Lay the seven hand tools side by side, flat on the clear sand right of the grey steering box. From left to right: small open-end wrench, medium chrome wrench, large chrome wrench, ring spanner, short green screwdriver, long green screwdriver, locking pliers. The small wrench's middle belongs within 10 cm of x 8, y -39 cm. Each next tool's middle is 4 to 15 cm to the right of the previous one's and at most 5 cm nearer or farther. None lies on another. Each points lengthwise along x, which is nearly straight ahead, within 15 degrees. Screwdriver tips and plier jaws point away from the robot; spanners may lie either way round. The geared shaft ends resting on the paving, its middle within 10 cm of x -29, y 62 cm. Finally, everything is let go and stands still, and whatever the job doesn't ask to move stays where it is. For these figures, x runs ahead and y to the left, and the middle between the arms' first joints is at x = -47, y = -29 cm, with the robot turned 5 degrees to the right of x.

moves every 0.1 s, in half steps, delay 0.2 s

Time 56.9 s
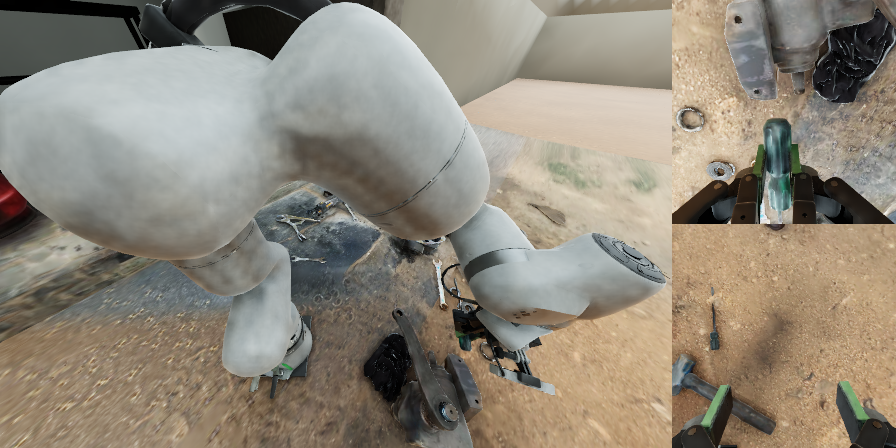C544 R539585107546589500502499400090e403541164 L579637283495600505405493532023e476519292

L527510390488540505490
L527510390488540505490
L525512388487540507490
L523512387487540507490
L521514387487540507490
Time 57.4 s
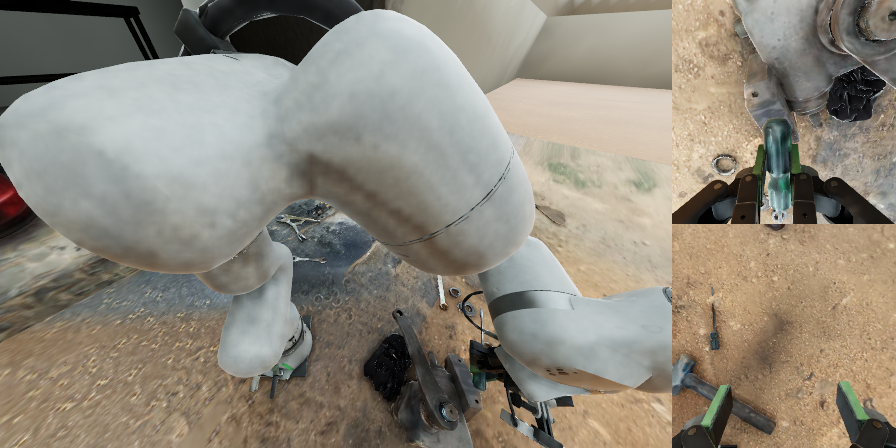C544 R539585107546589500502499400090e403541164 L580639267493600504415492551023e481520290

L519514387488538505490
L517516387488538505490
L517516387488540505490
L515518389490540505490
L513520389490540505490
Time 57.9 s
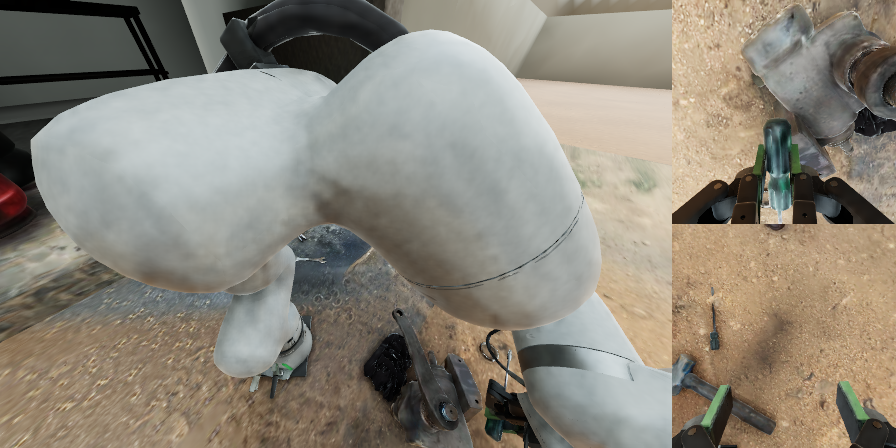C544 R539585107546589500502499400090e403541164 L579642247491600503431492572023e487522287

L513522391490540505490
L511524393490540505490
L508526394490542505490
L506526394490542505490
L502528394490542503490
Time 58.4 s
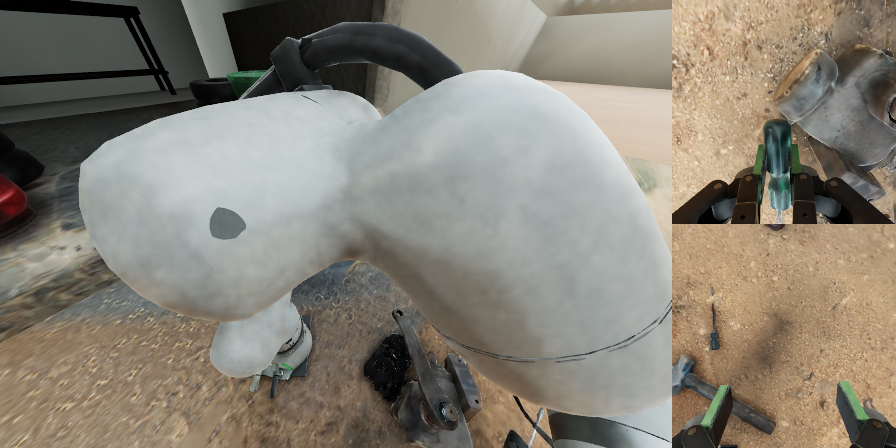C544 R539585107546589500502499400090e403541164 L576646230489599502447493585023e493524284

L500530394490540503490
L500532394490540503490
L502534394490538503490
L502536394490536503490
L503538392488534503490
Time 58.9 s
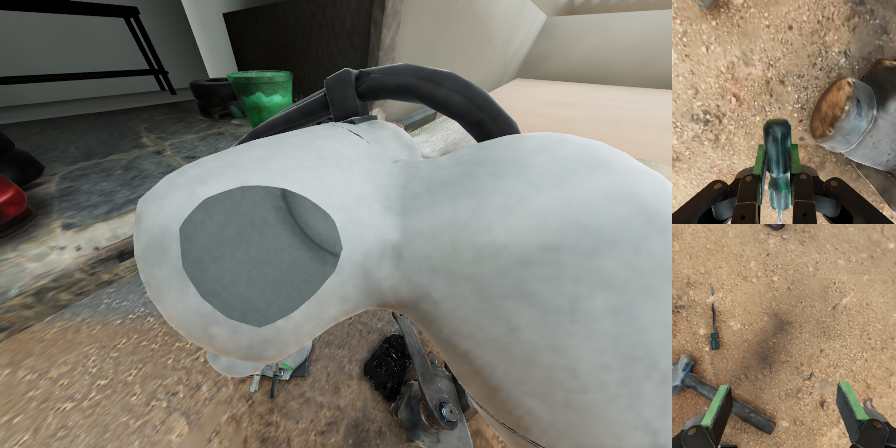C544 R539585107546589500502499400090e403541164 L571652212487599502471494595023e500529279

L503542392488530501490
L503544392488526501490
L503546390488522501490
L505552390490516499490
L505558390490512499490
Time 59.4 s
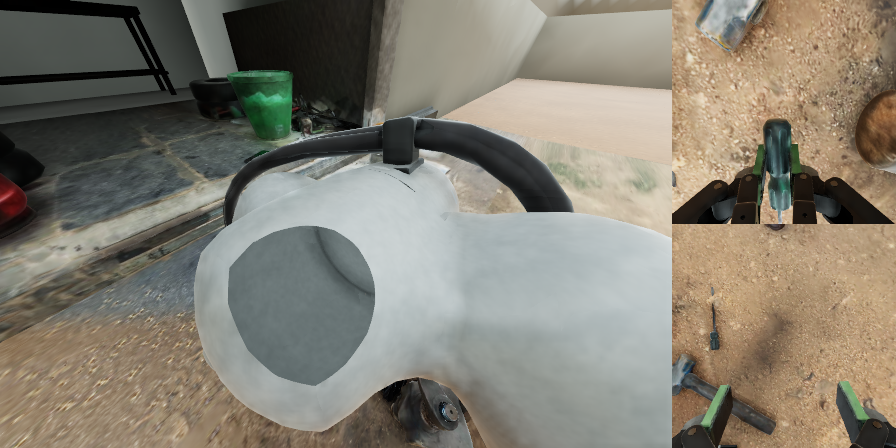C544 R539585107546589500502499400090e403541164 L566659197485599503487495599023e507535273

L507562392490506499490
L510570404490502499490
L514572421492498499490
L519568435492498497490
L521558443492496497490
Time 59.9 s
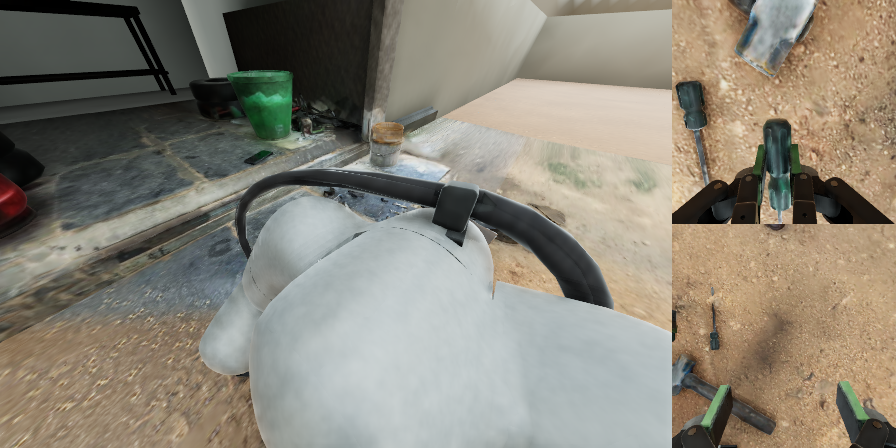C544 R539585107546589500502499400090e403541164 L562669184485599502492497600023e513542267

L522548450492496497490
L523532458494496498490
L525528466494496496490
L524526470494496496490
L522528474494498496490
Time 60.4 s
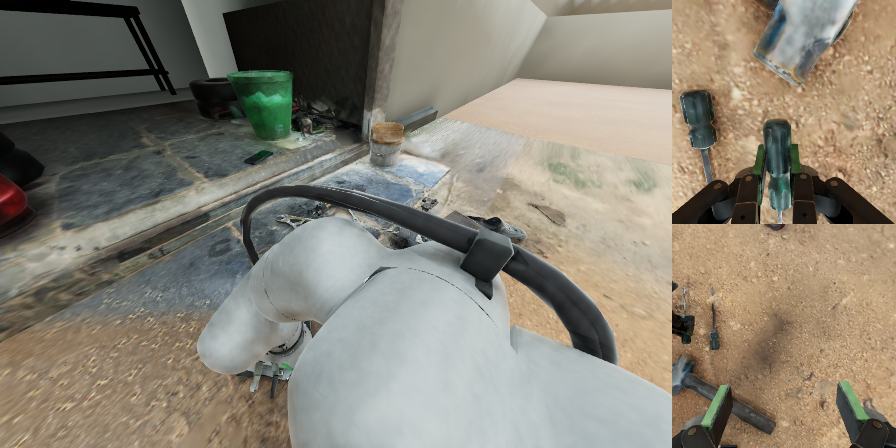C544 R539585107546589500502499400090e403541164 L562676180484599502492497600023e516548263

L522528474492498497490
L522526476492496497490
L522526476492496497490
L522526476494498496490
L522522476494498496490
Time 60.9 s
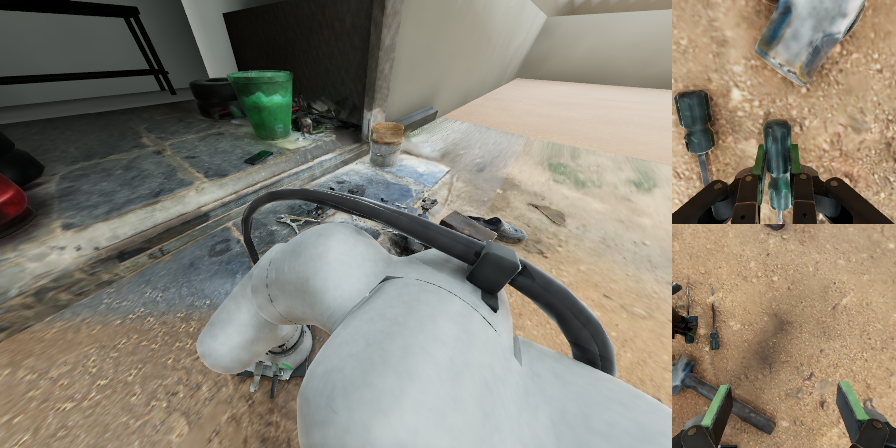C544 R539585107546589500502499400090e403541164 L562679180484599502492497600023e517549262

L520516474494498496490
L520512474492496495490
L520510474492496495490
L520510476492496497490
L520510478494496498490
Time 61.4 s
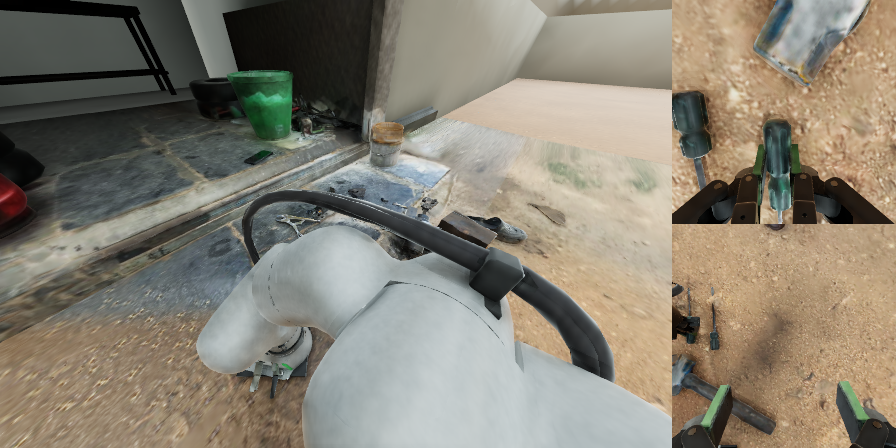C544 R539585107546589500502499400090e403541164 L562680180485599502492497600023e518551262

L516510481
L511508485
L505504490
L502502494
hold
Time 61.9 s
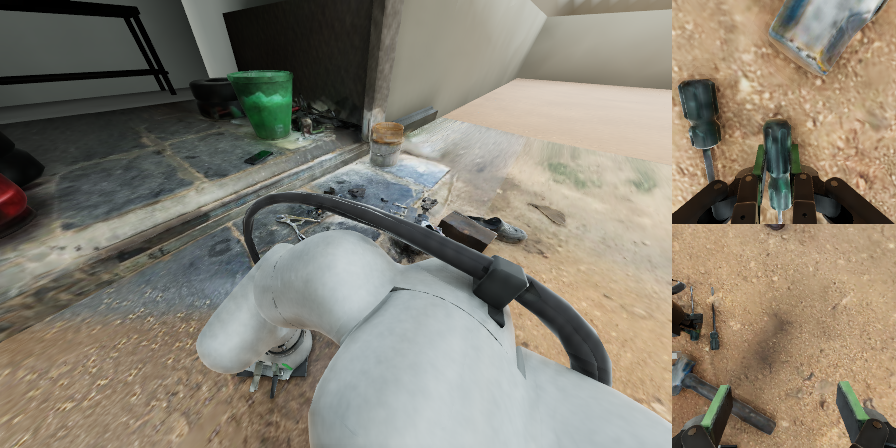C544 R539585107546589500502499400090e403541164 L565681177486599499491499600023e519552261

hold
hold
hold
L498502502500500500518
L498504502500500500518
L498502502500500500518
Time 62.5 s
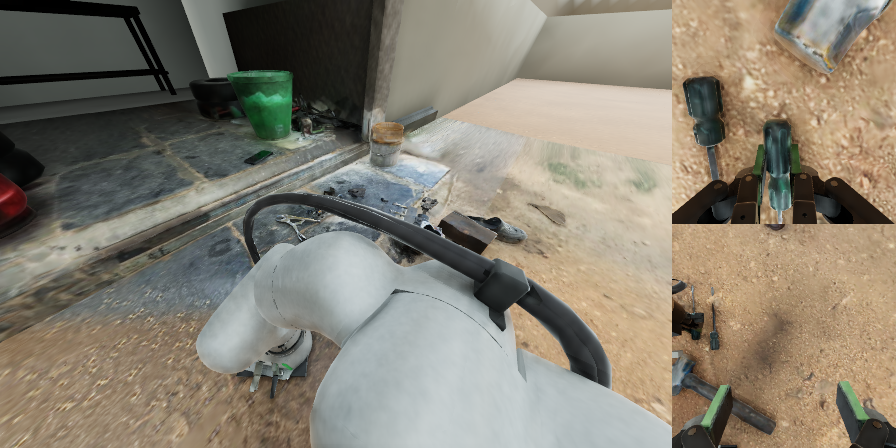C544 R539585107546589500502499400090e403541164 L565681177486599499490500600027e519552261

L498500502500500500510
L503454512
L506410523
L511384557
L510372595502498502500
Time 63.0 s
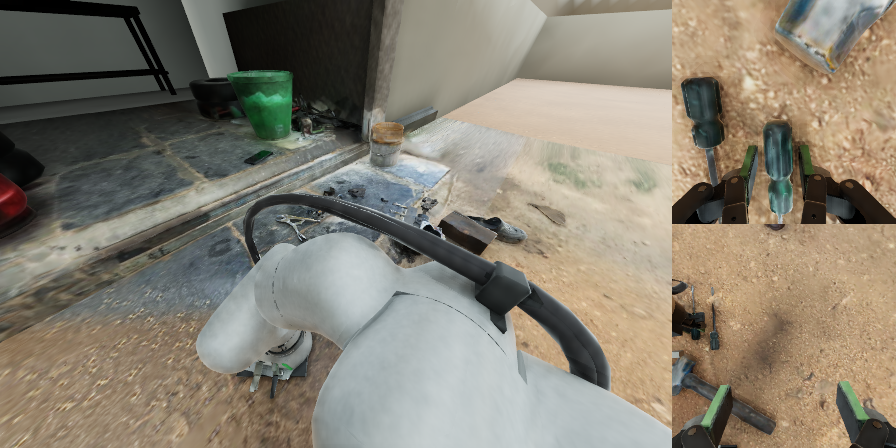C544 R539585107546589500502499400090e403541164 L567678176487599498490501599041e517549263

L505386619504496504500
L496408628504496504500
L488426621506494504500
L483438615506492506500
L481442611506490506500
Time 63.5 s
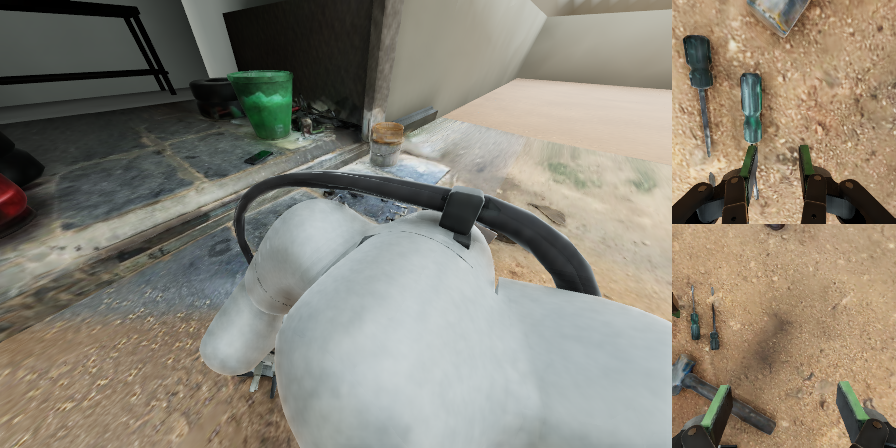C544 R539585107546589500502499400090e403541164 L574662190489599497484501599041e512540271

L481442609504490504500
L483444611504488504500
L485444613504488504500
L485444613506488504500
L485446613506488504500
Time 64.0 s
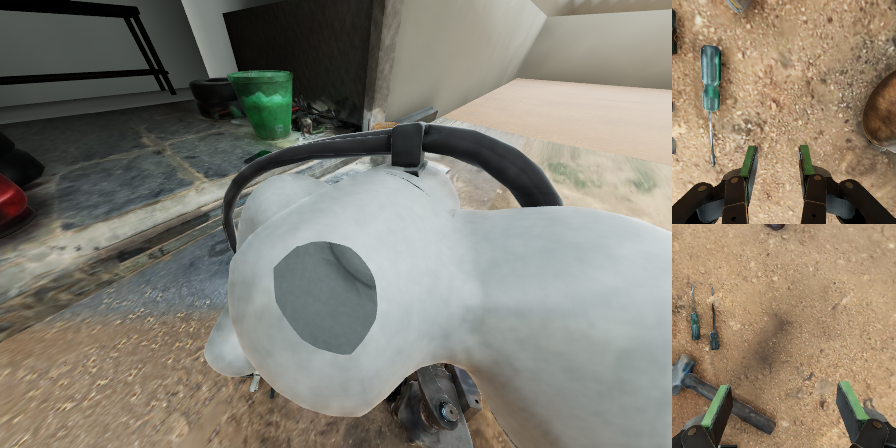C544 R539585107546589500502499400090e403541164 L578653208489599497472499596041e505532279

L485448611506486504500
L485448611504486504500
L485450611504486504500
L483452613504486504500
L481454611504486504500
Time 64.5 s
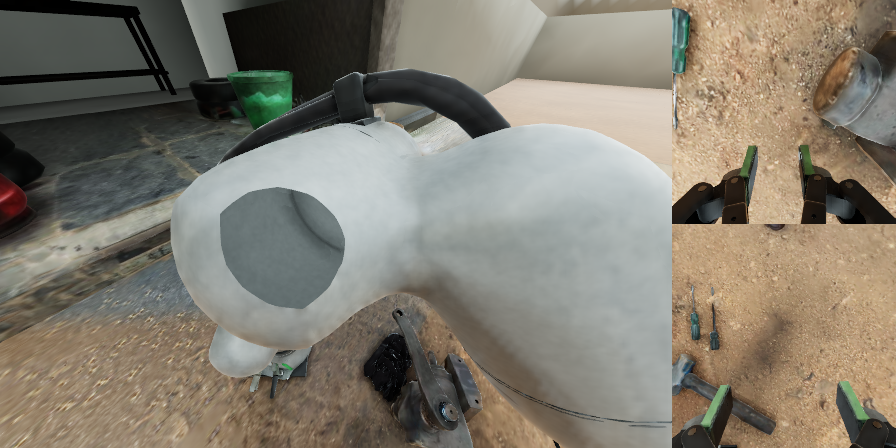C544 R539585107546589500502499400090e403541164 L582646225490599498460498592041e498527284

L479458611504486504500
L477460609504486504500
L475462608504486504500
L473464608502486504500
L471466608502486504500
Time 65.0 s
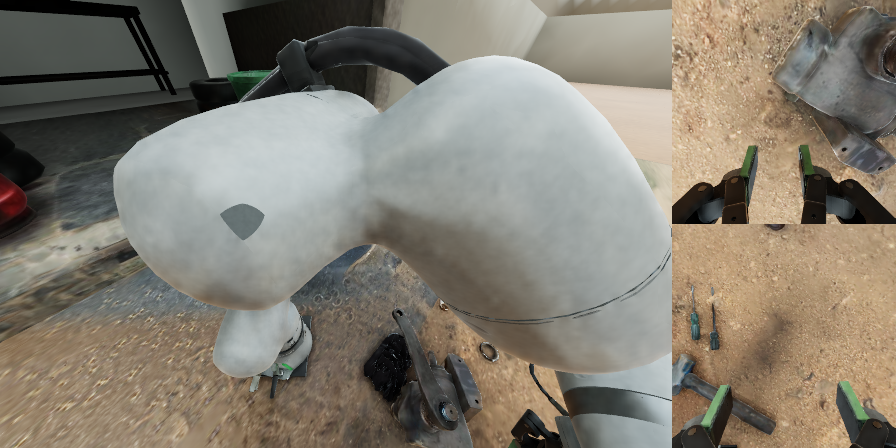C544 R539585107546589500502499400090e403541164 L584640242491600499450496587041e491523287

L469468608502486504500
L467470608502486504500
L465472606502486504500
L464474603500486504500
L462478603500486504500
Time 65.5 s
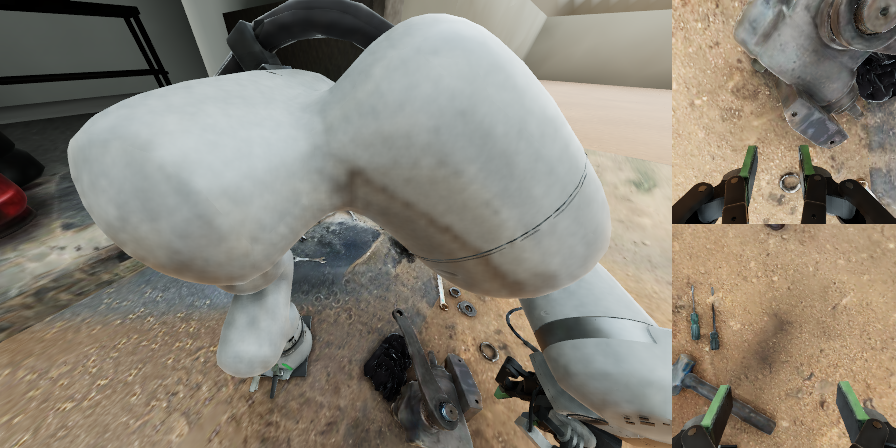C544 R539585107546589500502499400090e403541164 L586635262493600500438496579041e485521290

L460480603500486504500
L460480601500486506500
L458482599500486506500
L456484599500486504500
L456488597500486504500
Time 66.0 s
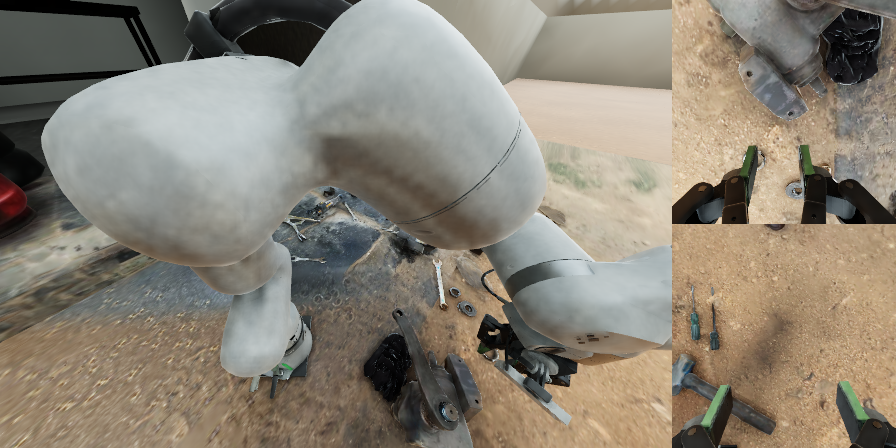C544 R539585107546589500502499400090e403541164 L586632280493600500430495571041e480519293

L452490598500486504500
L452492598500486504500
L452494597500486504500
L450496596500488504500
L450498596500488502500
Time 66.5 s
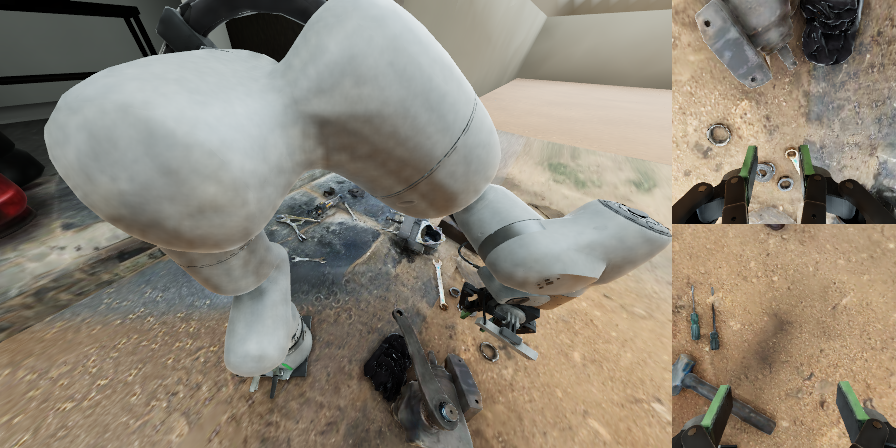C544 R539585107546589500502499400090e403541164 L584631298494600500421495561041e477519295

L450498596500488502500
L450500596500486502500
L450502596502486502500
L450506594502488500500
L450508594502488500500
